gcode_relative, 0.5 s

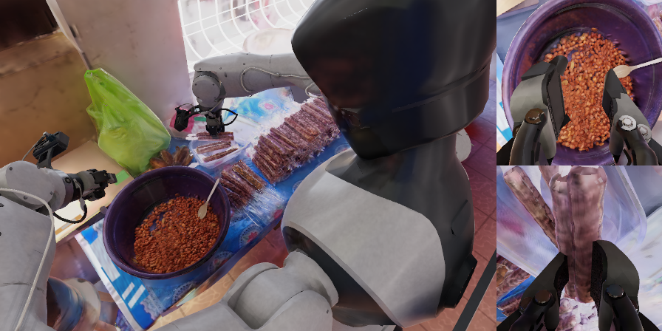R 559 -77 90, 7 -5 -100, 73 -68 9, 18. L 481 302 257, 38 -54 -75, -39 -83 40, 26. Camera -38 334 814, 45 -43 -78, -69 -72 0

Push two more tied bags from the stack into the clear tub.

T1 G91 G1 X2.1 Y2.4 Z-17.8 A0.0 B0.4 C0.8 S10.9
T2 G91 G1 X0.0 Y0.0 Z0.0 A0.0 B0.0 C0.0 S27.2
